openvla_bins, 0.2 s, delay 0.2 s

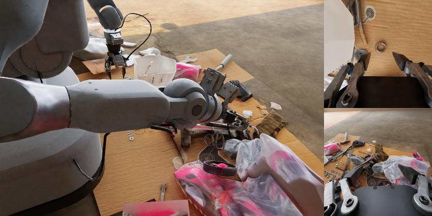R 219 26 810, 59 15 79, 67 46 -58, 101. L -221 -146 1308, -1 81 59, -90 25 -36, 62. Camera 718, 1 -81 -59

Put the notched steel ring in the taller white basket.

128 128 128 128 128 128 255 129 139 136 129 128 128 159
